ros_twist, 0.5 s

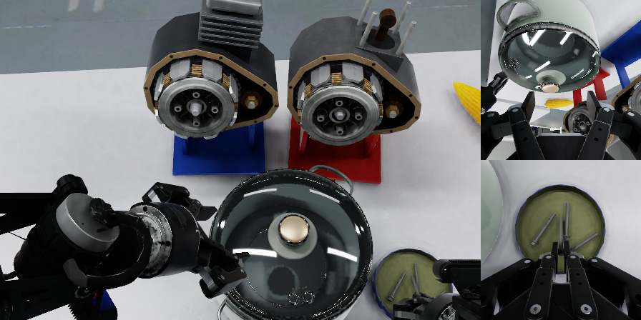R 307 -206 39, 43 2 -90, 2 -100 -1, 10. L 330 92 251, 34 -46 -82, 81 58 0, 69. Camera 96 67 902, 46 1 -89, 3 -100 0

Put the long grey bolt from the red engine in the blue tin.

right_twist: {linear: {x: -0.001, y: 0.001, z: 0.001}, angular: {x: 0.00, y: 0.00, z: 0.00}}
right_gripper: {position: 0.000}
left_twist: {linear: {x: 0.000, y: 0.001, z: 0.000}, angular: {x: 0.00, y: 0.00, z: 0.00}}
left_gripper: {position: 0.070}
